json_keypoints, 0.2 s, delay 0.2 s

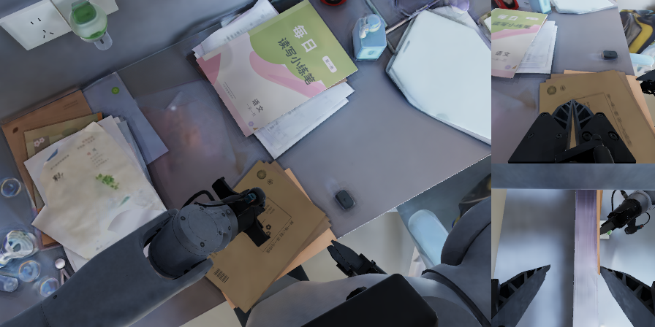R 64 -156 -36, 95 32 0, 0 1 100, 76. L 214 -60 37, 11 -61 -79, -98 -17 0, 0. Camera 133 17 837, 20 -11 -97, -47 -88 0
{"right": {"points": [-49.2, -194.7, -35.3, 64.4, -156.5, -83.6, 64.4, -155.9, 12.3]}, "left": {"points": [201.2, 12.5, 131.1, 204.3, -62.1, 36.6, 224.0, -58.6, 36.6]}}

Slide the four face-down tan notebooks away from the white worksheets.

{"right": {"points": [-63.7, -196.6, -37.6, 48.5, -158.6, -88.4, 51.2, -157.2, 5.4]}, "left": {"points": [201.0, 12.7, 131.1, 204.2, -62.0, 36.6, 223.9, -58.5, 36.7]}}
